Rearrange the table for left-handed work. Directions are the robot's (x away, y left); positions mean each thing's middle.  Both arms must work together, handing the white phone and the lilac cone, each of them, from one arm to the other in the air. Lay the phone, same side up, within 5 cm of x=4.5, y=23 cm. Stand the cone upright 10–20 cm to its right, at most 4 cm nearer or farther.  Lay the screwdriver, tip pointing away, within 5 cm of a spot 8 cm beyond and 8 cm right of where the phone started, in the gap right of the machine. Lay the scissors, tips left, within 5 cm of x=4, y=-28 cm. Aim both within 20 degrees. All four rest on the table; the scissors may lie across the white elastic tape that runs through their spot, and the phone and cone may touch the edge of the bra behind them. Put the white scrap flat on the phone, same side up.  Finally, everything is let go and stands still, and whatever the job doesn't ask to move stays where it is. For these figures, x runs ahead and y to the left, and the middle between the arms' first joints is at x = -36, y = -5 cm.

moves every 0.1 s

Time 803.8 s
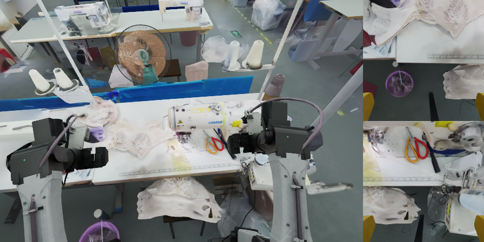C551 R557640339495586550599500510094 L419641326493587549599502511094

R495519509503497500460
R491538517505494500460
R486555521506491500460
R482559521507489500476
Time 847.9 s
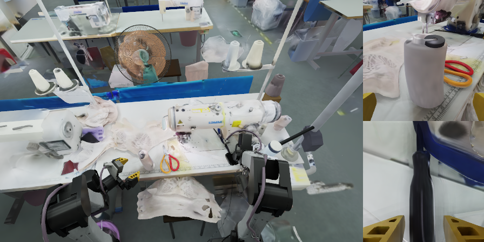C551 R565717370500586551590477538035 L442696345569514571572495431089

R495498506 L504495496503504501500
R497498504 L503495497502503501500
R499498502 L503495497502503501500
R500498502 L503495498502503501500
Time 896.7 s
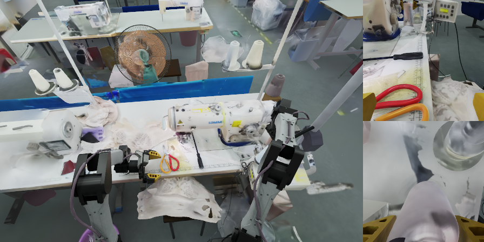C551 R617696380532594512521506402051 L474699346599513507507500400090

R484498496500499504490
R485497497500499504490
R485498496500498504490
R488497499500499503490
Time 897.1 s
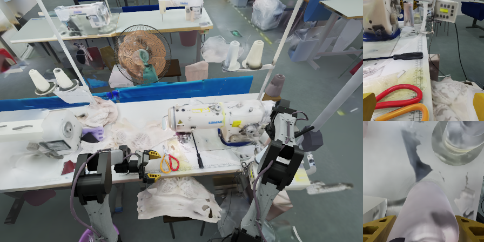C551 R615696379530595512521505402051 L474699346599513507507500400090

R492497499
R497497501
R500497501
R500497501
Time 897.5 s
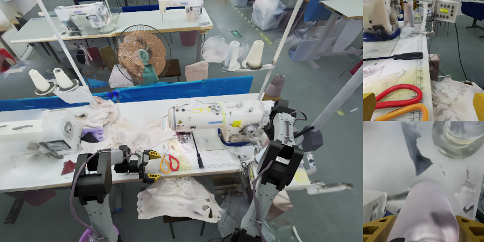C551 R613696379528595511521505402051 L474699346599513507507500400090

R501497501
R501497501
R501497501
R502497501
R502497501
R501497501
R501497501
R501497501
R497498500501503502490
R493498499501506505490
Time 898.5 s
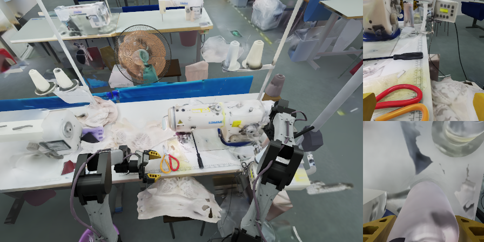C551 R612696378527596511520505402051 L474699346599513507507500400090

R490497498503510506490
R489497498504512506490
R489498497504514504490
R488498493504514504490
